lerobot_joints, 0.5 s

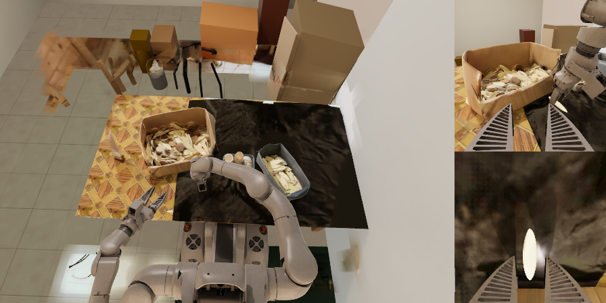R joints 14 9 -116 -56 -22 27 53, 524 144 20, 24 6 -97, -22 98 0, 49. L joints 137 24 -47 -145 -41 24 -25, 376 326 196, 84 -32 -44, -35 -94 0, 59. Camera 12 -12 1352, 46 1 -89, 3 -100 1
{"right_j1.pos": 14.3, "right_j2.pos": 9.0, "right_j3.pos": -115.8, "right_j4.pos": -55.8, "right_j5.pos": -22.5, "right_j6.pos": 27.1, "right_j7.pos": 53.1, "right_grip.pos": 41, "left_j1.pos": 136.5, "left_j2.pos": 24.1, "left_j3.pos": -46.8, "left_j4.pos": -145.3, "left_j5.pos": -40.5, "left_j6.pos": 24.2, "left_j7.pos": -25.1, "left_grip.pos": 49}

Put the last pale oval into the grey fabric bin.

{"right_j1.pos": 14.1, "right_j2.pos": 8.7, "right_j3.pos": -115.8, "right_j4.pos": -56.1, "right_j5.pos": -22.5, "right_j6.pos": 27.0, "right_j7.pos": 53.3, "right_grip.pos": 21, "left_j1.pos": 136.5, "left_j2.pos": 24.1, "left_j3.pos": -46.8, "left_j4.pos": -145.3, "left_j5.pos": -40.5, "left_j6.pos": 24.2, "left_j7.pos": -25.1, "left_grip.pos": 50}
